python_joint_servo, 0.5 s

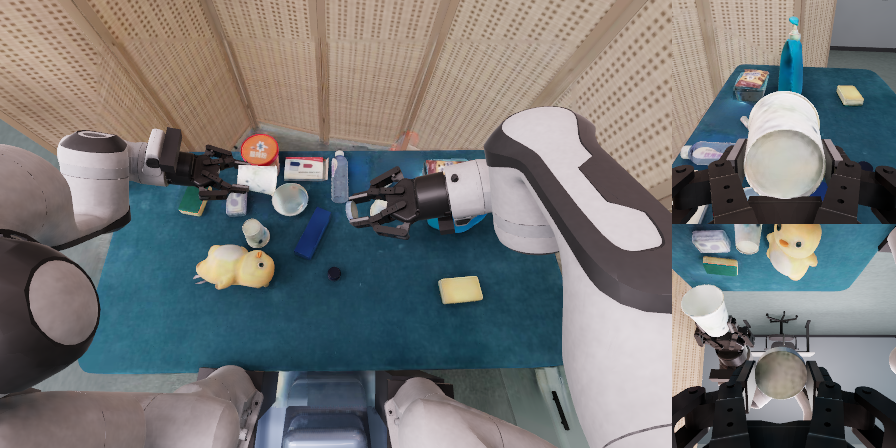R joints -14 -24 10 -146 68 94 12, 376 -49 385, -6 90 -42, -100 -7 0, 37. L joints 2 9 23 -128 -66 90 94, 495 223 276, 10 -93 -34, -99 -12 2, 52. Camera 150 -13 871, 37 1 -93, 6 -100 1
right.servo_j([-0.253, -0.422, 0.180, -2.540, 1.186, 1.633, 0.203])
right.gripper.move(0.037)
left.servo_j([0.032, 0.156, 0.395, -2.230, -1.153, 1.576, 1.633])
left.gripper.move(0.052)

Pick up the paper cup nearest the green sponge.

right.gripper.move(0.000)
left.servo_j([0.046, 0.116, 0.378, -2.454, -1.303, 1.379, 1.797])
left.gripper.move(0.013)
